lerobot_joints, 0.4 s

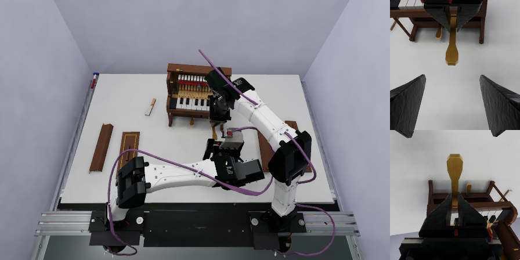R joints 34 110 109 -68 1 33, 335 -60 197, 31 16 -94, -4 99 16, 10. L joints -80 115 101 -58 -73 -61, 230 -69 216, 96 10 -27, 5 -99 -16, 67. Camera -159 19 971, 51 -1 -86, 1 -100 1
{"right_j1.pos": 34.2, "right_j2.pos": 109.7, "right_j3.pos": 109.0, "right_j4.pos": -68.3, "right_j5.pos": 1.4, "right_j6.pos": 33.1, "right_grip.pos": 11, "left_j1.pos": -79.8, "left_j2.pos": 114.6, "left_j3.pos": 101.1, "left_j4.pos": -58.4, "left_j5.pos": -73.2, "left_j6.pos": -61.5, "left_grip.pos": 73}

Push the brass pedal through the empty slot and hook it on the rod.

{"right_j1.pos": 34.2, "right_j2.pos": 109.7, "right_j3.pos": 109.0, "right_j4.pos": -68.1, "right_j5.pos": 1.4, "right_j6.pos": 33.1, "right_grip.pos": 0, "left_j1.pos": -77.9, "left_j2.pos": 113.7, "left_j3.pos": 98.2, "left_j4.pos": -51.9, "left_j5.pos": -72.5, "left_j6.pos": -56.4, "left_grip.pos": 73}
